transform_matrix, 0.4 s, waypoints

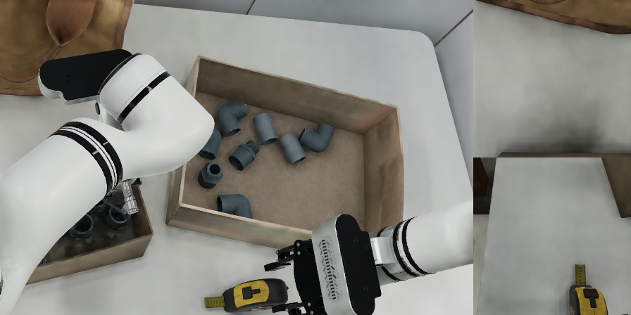R 262 -125 86, 3 33 -94, 100 6 6, 45. L 401 90 54, 11 3 -99, 20 -98 0, 24. Camera 127 190 855, 35 -32 -88, -13 -95 29
right matrix: -0.079 0.996 0.034 0.262 0.940 0.063 0.335 -0.125 0.331 0.058 -0.942 0.086; gripper: 0.045
left matrix: 0.973 0.203 0.111 0.401 0.201 -0.979 0.027 0.090 0.114 -0.004 -0.993 0.054; gripper: 0.024

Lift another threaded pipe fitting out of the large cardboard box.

right matrix: -0.567 0.803 0.183 0.283 0.817 0.521 0.247 -0.118 0.103 0.289 -0.952 0.156; gripper: 0.040
left matrix: 0.975 0.199 0.103 0.399 0.198 -0.980 0.019 0.090 0.105 0.002 -0.995 0.042; gripper: 0.039
